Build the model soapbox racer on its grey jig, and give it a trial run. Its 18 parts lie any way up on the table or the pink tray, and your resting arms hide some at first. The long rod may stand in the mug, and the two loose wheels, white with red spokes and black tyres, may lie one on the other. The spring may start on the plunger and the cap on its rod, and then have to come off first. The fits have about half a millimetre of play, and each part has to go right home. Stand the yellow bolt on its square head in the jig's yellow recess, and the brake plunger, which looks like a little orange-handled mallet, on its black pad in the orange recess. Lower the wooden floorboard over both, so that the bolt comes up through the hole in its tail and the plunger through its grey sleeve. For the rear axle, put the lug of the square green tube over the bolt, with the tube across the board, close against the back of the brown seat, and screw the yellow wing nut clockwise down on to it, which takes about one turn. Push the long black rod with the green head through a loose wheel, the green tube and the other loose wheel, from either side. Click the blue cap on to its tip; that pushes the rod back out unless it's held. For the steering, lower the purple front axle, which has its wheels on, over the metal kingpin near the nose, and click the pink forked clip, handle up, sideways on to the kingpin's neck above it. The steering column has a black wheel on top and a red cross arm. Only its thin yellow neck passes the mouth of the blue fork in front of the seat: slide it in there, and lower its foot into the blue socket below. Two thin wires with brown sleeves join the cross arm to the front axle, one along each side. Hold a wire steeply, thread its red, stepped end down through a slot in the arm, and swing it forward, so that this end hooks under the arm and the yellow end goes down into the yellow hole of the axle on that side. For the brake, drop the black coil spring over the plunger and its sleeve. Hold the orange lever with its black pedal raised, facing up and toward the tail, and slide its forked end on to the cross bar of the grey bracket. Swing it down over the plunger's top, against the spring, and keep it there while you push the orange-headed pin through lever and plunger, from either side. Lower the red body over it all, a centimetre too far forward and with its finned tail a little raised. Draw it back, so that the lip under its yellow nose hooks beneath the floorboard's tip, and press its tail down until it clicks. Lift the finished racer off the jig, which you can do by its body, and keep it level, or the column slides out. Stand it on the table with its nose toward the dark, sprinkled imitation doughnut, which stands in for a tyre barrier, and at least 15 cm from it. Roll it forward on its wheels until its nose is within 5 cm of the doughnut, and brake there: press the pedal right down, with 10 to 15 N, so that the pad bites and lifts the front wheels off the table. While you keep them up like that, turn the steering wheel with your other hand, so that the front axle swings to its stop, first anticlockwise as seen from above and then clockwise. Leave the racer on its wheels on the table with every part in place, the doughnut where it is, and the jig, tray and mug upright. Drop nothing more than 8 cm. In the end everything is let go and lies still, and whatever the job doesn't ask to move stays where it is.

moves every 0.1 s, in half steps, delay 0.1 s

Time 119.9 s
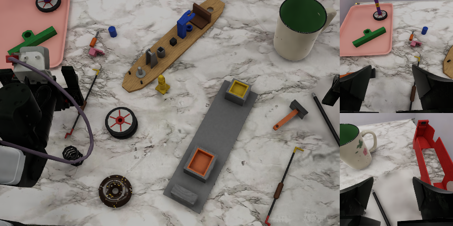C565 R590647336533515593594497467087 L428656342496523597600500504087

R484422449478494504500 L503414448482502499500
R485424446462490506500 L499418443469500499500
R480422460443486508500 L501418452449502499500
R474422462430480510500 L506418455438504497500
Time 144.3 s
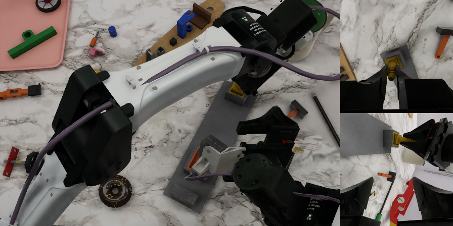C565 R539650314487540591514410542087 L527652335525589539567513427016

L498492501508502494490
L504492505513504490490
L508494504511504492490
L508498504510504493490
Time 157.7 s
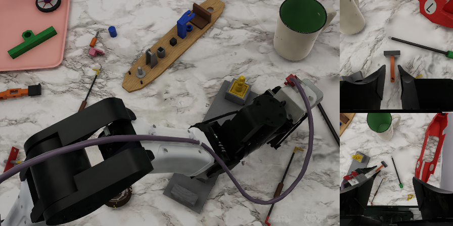C565 R578606322505569572600497496087 L550662319577535553558495419025

hold
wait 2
L503504508500500503500
L504510512
L509522516499500506500
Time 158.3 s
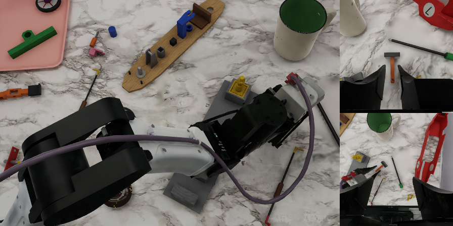C565 R578606322505569572600497496087 L551661320578533553558495419025

L510542513497500510500
L507556512497500512500
L502578509494498515500
L495592506492498519500
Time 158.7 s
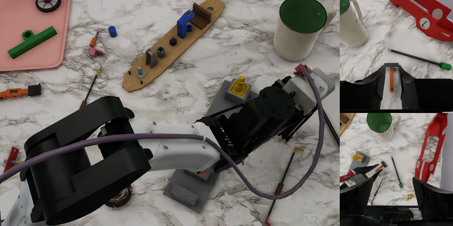C565 R578606322505569572600497496087 L555656322579528554558495418025

L492592506492498519500
L492582506492498516500
L493576508494498515500
L493576508494498515500
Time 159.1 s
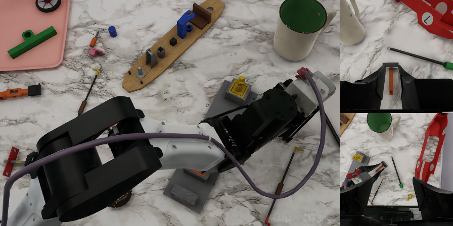C565 R578606322505569572600497496087 L556660322579531554558495419025

L492574506494500515500
L489572506494500515500
L488568504494500515500
L487564502494498515500
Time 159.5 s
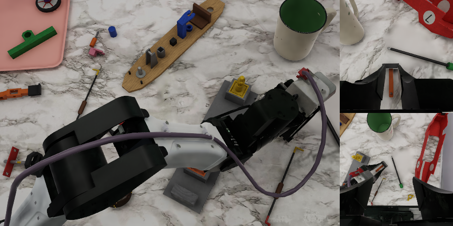C565 R578606322505569572600497496087 L557662323578531554558495419025

L487564502494498515500
L487566500494500515500
L486566498494500515500
L486562498492500513500
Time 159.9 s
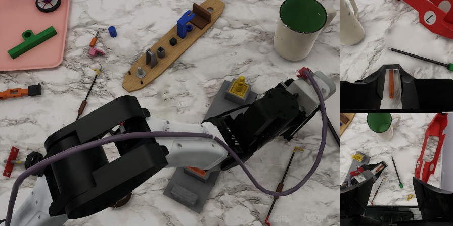C565 R578606322505569572600497496087 L557663324578531554558496419025

L485552496494500512500
L482552496494500512500
L482552496492500513500
L481550494494498515500
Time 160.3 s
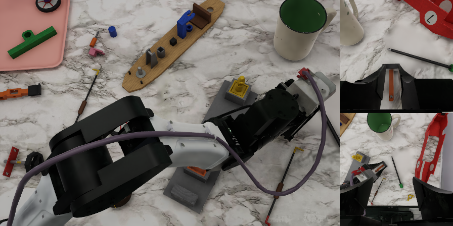C565 R578606322505569572600497496087 L558663324578530554558495419025

L480550493494500515500
L481548494494500515500
L481546494494500515500
L481548494494500515500
L481546494494500515500
L481546494494500515500
L481546494494500515500
L481546494494500515500
L481546494494500515500
L481546494494500515500
L481546494494500515500
L500500500500500500500
hold
hold
L497504500
L500502500
hold
L500500500
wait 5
L500498500502500499476
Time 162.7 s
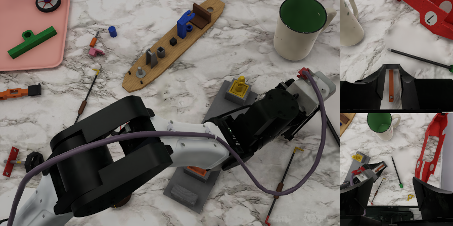C565 R578606322505569572600497496087 L558663324578530554558495419025

L500498500502500499476
L500498500502500499485
hold
hold
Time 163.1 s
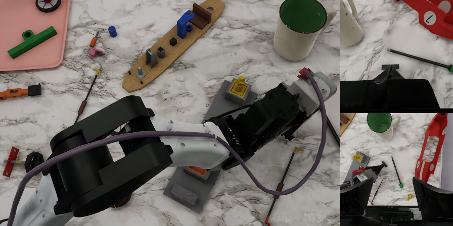C565 R578606322505569572600497496087 L559663324579530554557495418000

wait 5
L497500500500500500526
L497500500500500500526
L499500498499500498523
L504502489
L504502489
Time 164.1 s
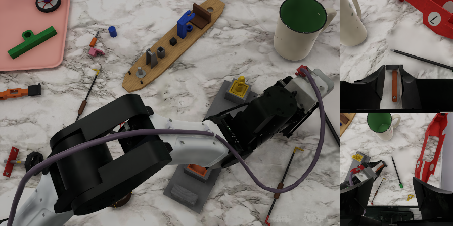C565 R578606322505569572600497496087 L558663326578529556559496420026

L504502492
L502500493
L502500493
L502500493
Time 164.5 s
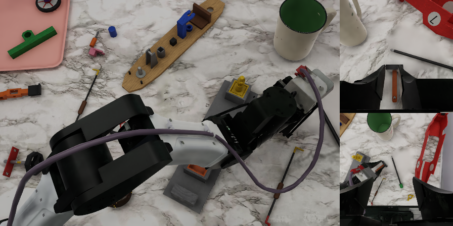C565 R578606322505569572600497496087 L557663326578529556559496419026

L502496489
L501492484
L494480482
L489468476
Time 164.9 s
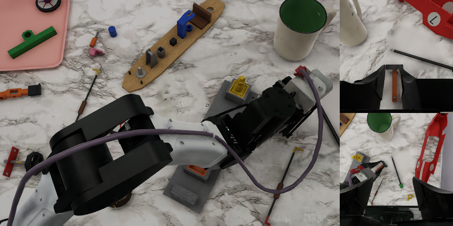C565 R578606322505569572600497496087 L557663326578528556559496420026

L485454474
L482442473
L492426483
L513378498510500480500
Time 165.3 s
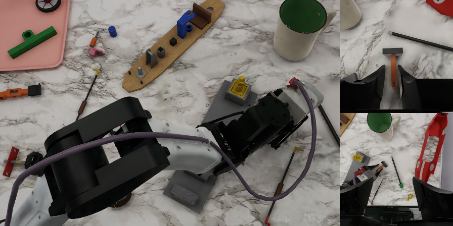C565 R578606322505569572600497496087 L551670321575540553559497419026

L521376504512500476500
L528376507512500473500
L532376509514500472500
L533376510514500472500
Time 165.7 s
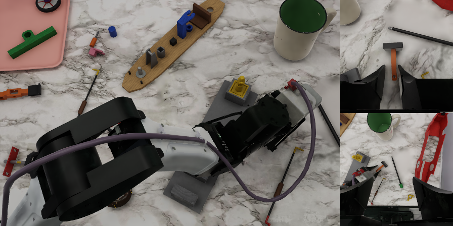C565 R578606322505569572600497496087 L549670320574543552559498419026

L533376510514500472500
L533376510514500472500
L531378511514500472500
L528392511512500473500
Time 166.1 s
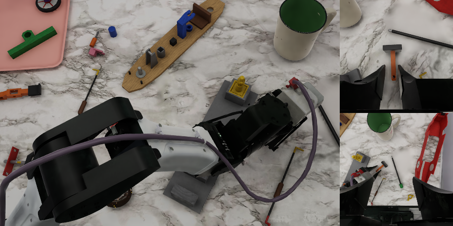C565 R578606322505569572600497496087 L550666320575541552558498419026

L522420513512500479500
L518452511508500484500
L512480509504500492500
L506496505
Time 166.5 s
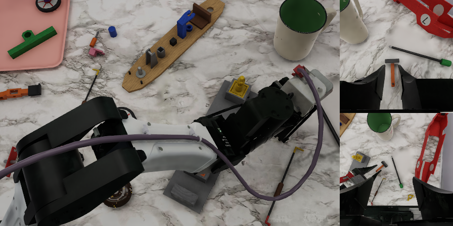C565 R578606322505569572600497496087 L553655321578531554558495419026

L501504504
L500510503
L498514501
L498514501
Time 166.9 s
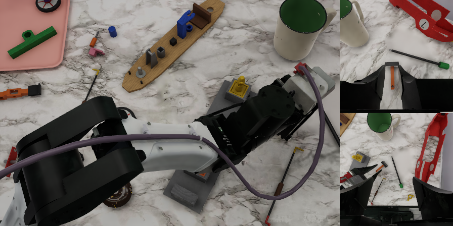C565 R578606322505569572600497496087 L554654321579529554558495419026

L497512502
L498512501
L497514500
L497512500
L497512500
R495496496 L494520499499498506500
R490492493500498503500 L495526496498498507500
R476478478499500508500 L489536496496496511500
R462464466495498514500 L485546496495496514500
R436446438492498526500 L484548495496494515500
R418430419491500534500 L482550493495494516500
R397440390486500551500 L482544493495494514500
